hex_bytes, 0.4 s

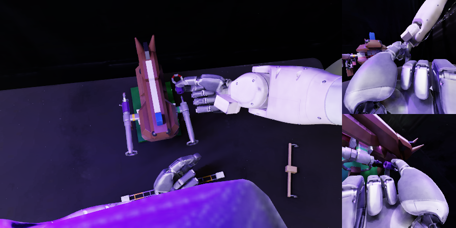R 21 646 383, -100 -1 7, 1 -100 -3, 16, tips -45 -80 192, -43 -106 197, -27 -77 97, -7 -80 92, 12 -87 82. L 53 646 195, 41 -74 52, 81 57 17, 0, tips -40 88 182, -40 99 188, -27 81 96, -7 82 90, 12 88 79. Camera 798, 0 91 42, 100 0 0

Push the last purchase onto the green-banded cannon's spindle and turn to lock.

800800800800800800FFF8008008008008008008008008008008008008008008007F184780988D79F7D2FFF800800800800800800800800800800800800800800800
